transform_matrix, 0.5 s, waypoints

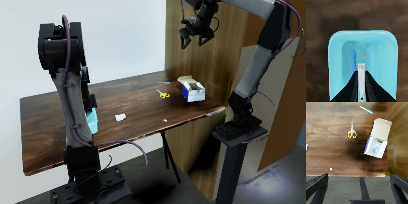R 276 -254 316, 46 -1 -89, 0 -100 1, 90. L 353 229 62, 38 -7 -92, -16 -99 0, 9. Camera -462 357 549, 76 -43 -48, -49 -87 0
right matrix: 0.888 0.000 0.459 0.276 0.005 -1.000 -0.010 -0.254 0.459 0.012 -0.888 0.316; gripper: 0.090
left matrix: 0.912 -0.164 0.377 0.353 -0.149 -0.987 -0.067 0.229 0.383 0.005 -0.924 0.062; gripper: 0.009

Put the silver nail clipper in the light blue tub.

right matrix: 0.888 0.000 0.459 0.276 0.005 -1.000 -0.011 -0.254 0.459 0.012 -0.888 0.316
left matrix: 0.910 -0.164 0.382 0.357 -0.148 -0.986 -0.070 0.228 0.388 0.007 -0.922 0.039; gripper: 0.004
